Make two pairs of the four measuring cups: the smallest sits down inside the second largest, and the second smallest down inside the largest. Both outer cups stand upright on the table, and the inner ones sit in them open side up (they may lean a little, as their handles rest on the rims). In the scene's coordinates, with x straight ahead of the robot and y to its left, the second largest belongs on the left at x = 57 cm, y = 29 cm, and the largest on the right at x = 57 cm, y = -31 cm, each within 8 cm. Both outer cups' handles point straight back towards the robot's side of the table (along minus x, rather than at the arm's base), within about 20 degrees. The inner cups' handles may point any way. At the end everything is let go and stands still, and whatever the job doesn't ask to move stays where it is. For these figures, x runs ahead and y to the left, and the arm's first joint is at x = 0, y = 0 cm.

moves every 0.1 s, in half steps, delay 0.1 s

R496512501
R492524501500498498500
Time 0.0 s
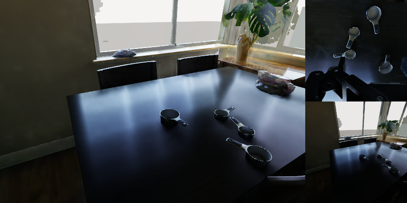C528 R603508362487599511415495448088e649434240

R480558503498494498500
R468588504498492496500
R456624504497488494500
R448648505495484495500
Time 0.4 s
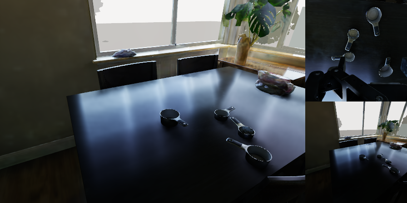C528 R601516362488599510416495447088e647433243

R442662505495482493495
R442668505495482493495
R440668508495482493494
R440668508493482493500
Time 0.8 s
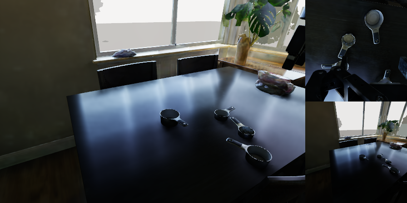C528 R593540362492599507419497441083e641430255

R439668510493482495500
R439670512493482495500
R439670512495482493500
R439670514495482493500
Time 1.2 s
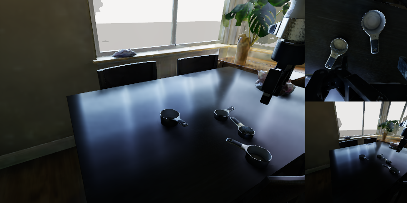C528 R585564362495600504424499434081e630430273

R441658516495484493495
R444646519495486495495
R452620520496488497500
R458600521496490497500
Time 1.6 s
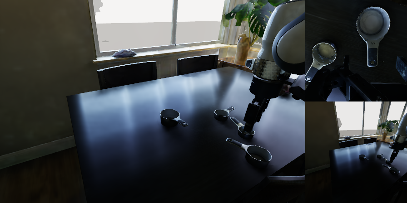C528 R578587362499600501429500429076e616436291

R466570520498492498500
R472548518500494500500
R480526515
R485510510
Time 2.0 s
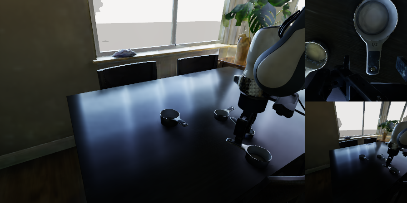C528 R575598363501600500432501427076e608443300

R489502507
R489498505
R491498505
R491498505
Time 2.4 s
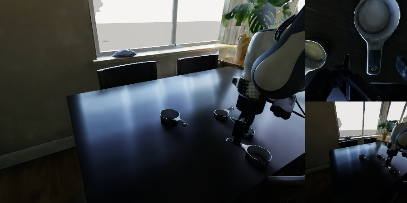C528 R574599364501600500432501427076e607444301

R492498503
R494500503
hold
hold
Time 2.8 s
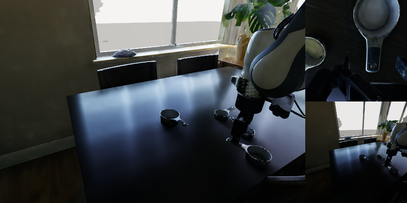C528 R573599364500600500432500426076e607444301

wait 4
R500510500
R498520498
R496534499
R496544499
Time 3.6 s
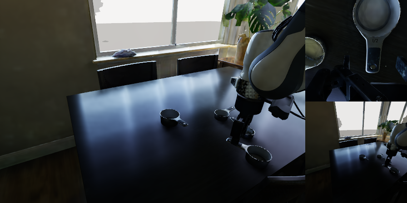C528 R573600364500600500432500426076e606445302

R496540501
R498534502
R501520504
R501508504
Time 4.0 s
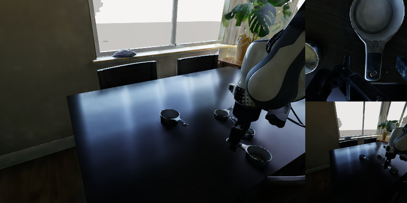C528 R572606363500600500432500426076e603448305

hold
hold
R500498502498500500460
R502498502498500500460
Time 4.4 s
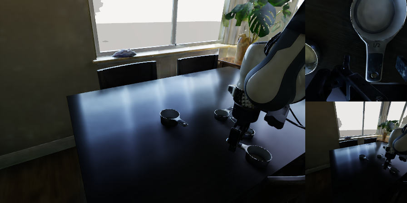C528 R572607364500600500433500426075e603449306

R502498500498500500460
R504498499498500500460
R504498498498500500460
R502498498498500500460
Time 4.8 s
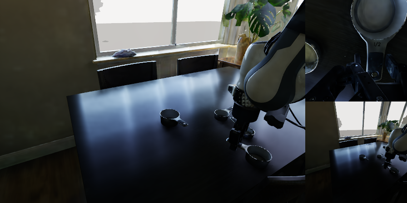C528 R572607364500600500433500426041e603449306

R502498498498500500464
R502496498500500498473
R502488498500500498474
R500480498500500498474
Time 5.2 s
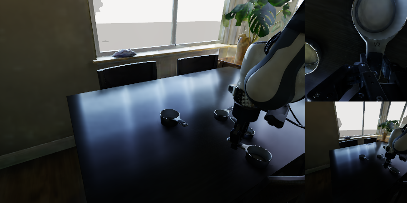C528 R572607364500600500433500426027e604448306

R500452498
R500426498
R502394498
R504374498
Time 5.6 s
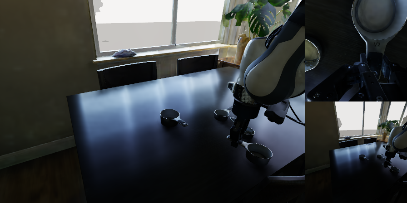C528 R572603365500600499433499426027e605446304

R507386493
R511406489
R514442484
R514470484
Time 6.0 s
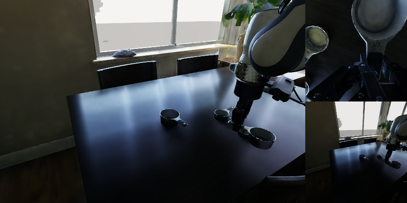C528 R571588366498600499433498425027e611440296

R512486484
R510494487
R507494491
R503492496
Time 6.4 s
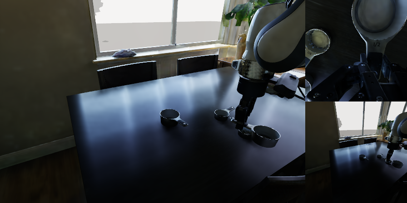C528 R572586364500600499433499426027e612438293

R500494500
R500496502
hold
hold
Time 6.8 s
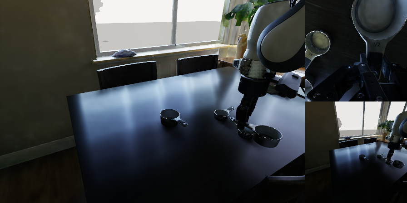C528 R573585364501600500433500426027e613437292

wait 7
R490502501500490502490
R484502498500480502490
R460502489500452500490
R441502483500430500490
R419502478500404500490
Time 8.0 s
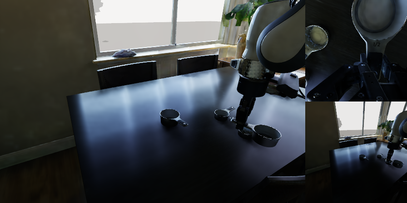C528 R570585363501600500442500419027e613437292

R404502476498386500490
R396504475498374500490
R394508475498370500490
R394510477496368499490
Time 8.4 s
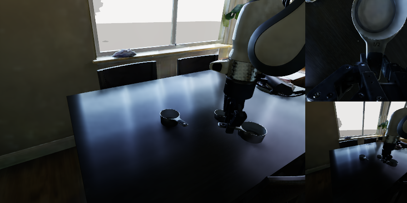C528 R557584357500600502493502400027e610438291

R396510477496368497490
R396510479496368497490
R397510481496368497490
R397510481496368497490
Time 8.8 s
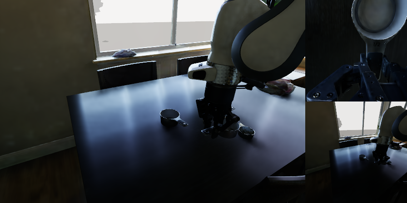C528 R541584352499600502556502417027e606440293

R395510481496368497490
R393510479496370499490
R393510479496370499490
R395526479494372497490
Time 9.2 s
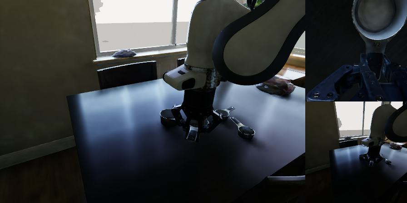C528 R526584347499600503595501470027e601443296

R397542481494374497490
R409572485494394497490
R422596490494414499490
R447604499494444499490
